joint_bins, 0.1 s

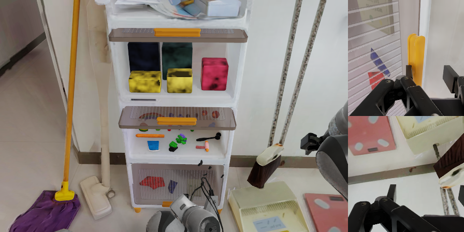R joints 7 -74 3 -153 -8 107 22, 285 -376 406, 49 -12 -87, 25 97 0, 89. L joints 41 -78 -113 -137 -55 153 -132, 397 38 2, 70 28 -66, -70 3 -72, 50. Camera -322 33 947, 83 2 -56, 3 -100 0

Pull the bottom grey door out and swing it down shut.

128 128 128 128 128 128 128 255 128 128 128 128 128 128 128 144
